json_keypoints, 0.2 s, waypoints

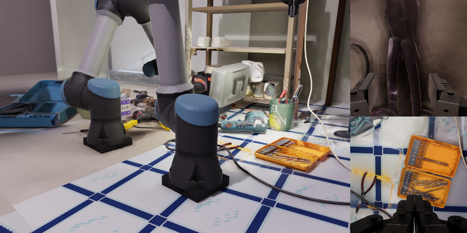R 444 -261 496, 5 2 -100, 26 -97 -1, 1. L 582 487 35, 21 3 -98, 12 -99 -1, 46. Camera -586 -743 414, 68 69 -26, 71 -70 0
{"right": {"points": [437.3, -263.3, 616.3, 440.9, -250.6, 496.5, 446.4, -271.2, 496.4]}, "left": {"points": [557.2, 482.6, 152.5, 586.0, 453.7, 34.9, 577.9, 519.5, 35.4]}}

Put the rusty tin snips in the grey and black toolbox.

{"right": {"points": [437.4, -263.4, 616.4, 441.2, -251.2, 496.6, 446.3, -270.6, 496.5]}, "left": {"points": [558.2, 483.2, 143.8, 586.7, 453.9, 26.2, 579.1, 520.1, 26.7]}}
